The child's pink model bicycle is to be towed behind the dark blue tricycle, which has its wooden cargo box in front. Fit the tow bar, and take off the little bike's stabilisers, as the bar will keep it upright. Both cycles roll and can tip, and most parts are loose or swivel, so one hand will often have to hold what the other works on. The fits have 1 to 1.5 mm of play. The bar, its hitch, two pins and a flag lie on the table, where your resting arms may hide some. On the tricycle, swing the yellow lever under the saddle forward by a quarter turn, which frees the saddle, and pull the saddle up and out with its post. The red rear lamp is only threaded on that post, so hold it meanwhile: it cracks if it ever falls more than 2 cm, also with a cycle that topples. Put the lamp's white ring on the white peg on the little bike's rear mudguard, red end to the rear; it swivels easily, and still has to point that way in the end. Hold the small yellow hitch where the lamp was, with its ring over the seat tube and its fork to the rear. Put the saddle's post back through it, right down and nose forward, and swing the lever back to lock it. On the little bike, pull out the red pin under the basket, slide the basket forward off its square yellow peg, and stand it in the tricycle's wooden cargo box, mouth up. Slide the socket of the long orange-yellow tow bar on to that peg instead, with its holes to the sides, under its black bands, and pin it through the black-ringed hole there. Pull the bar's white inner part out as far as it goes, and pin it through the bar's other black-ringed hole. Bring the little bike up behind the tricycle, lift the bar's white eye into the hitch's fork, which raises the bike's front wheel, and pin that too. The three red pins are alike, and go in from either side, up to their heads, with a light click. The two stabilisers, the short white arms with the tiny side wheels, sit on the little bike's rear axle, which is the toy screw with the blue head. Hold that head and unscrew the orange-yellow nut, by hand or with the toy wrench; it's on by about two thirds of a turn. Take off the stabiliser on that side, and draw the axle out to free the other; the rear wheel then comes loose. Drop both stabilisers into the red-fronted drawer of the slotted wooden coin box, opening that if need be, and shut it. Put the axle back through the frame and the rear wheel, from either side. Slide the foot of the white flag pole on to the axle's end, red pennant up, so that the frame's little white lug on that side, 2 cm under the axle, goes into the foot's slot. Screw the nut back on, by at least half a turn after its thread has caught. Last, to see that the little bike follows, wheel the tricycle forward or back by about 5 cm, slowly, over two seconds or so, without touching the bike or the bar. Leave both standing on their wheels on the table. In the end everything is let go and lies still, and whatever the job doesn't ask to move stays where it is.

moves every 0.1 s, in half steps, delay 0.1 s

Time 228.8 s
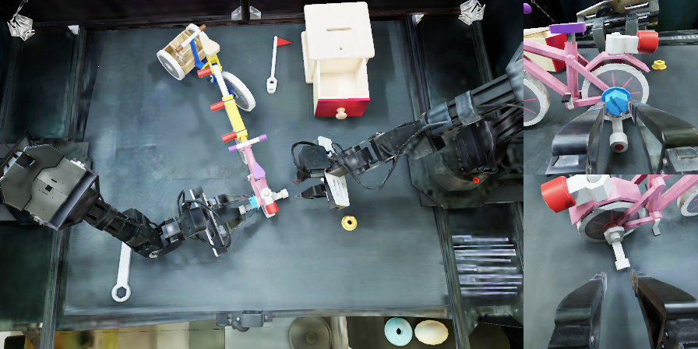C572 R513719310429568482482507598025 L492716303592501538538506408024

R486512503508486510500
R486510505510484510500
R486508501512482511500
R484508501514482511500
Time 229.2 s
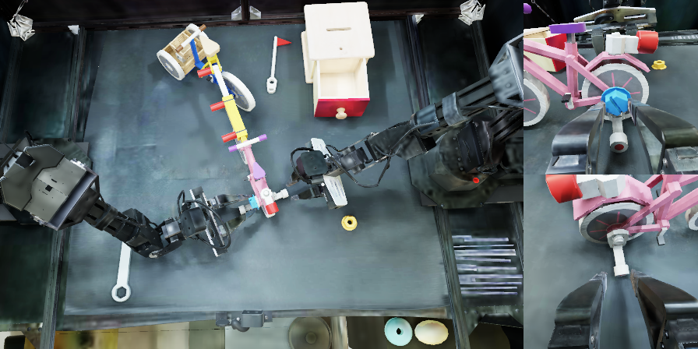C572 R511721310428565478470499596025 L492716303592501538538506408024

R486504499510484510500
R490500502504492506500
R494498506
R496498504
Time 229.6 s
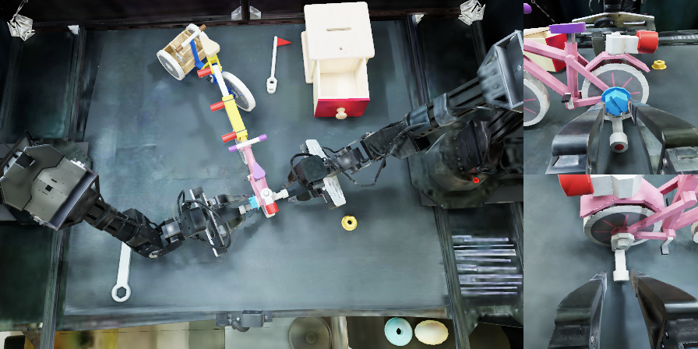C572 R509722309427564475462493592025 L492716303592501538538506408024

R496498506
R498498506
R498500504
hold
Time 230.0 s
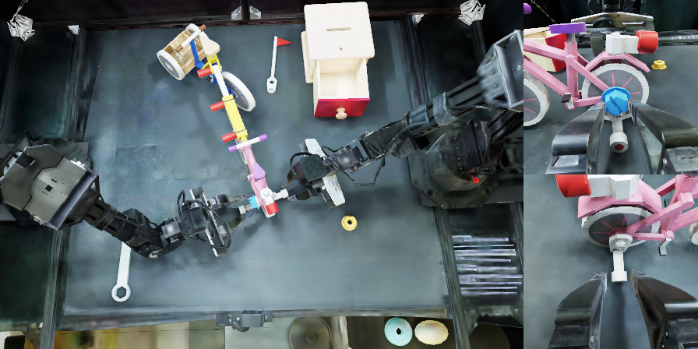C572 R509722310427564475463493592025 L492716303592501538538506408024

hold
hold
hold
R494506500494498508500
R486512497487494517500
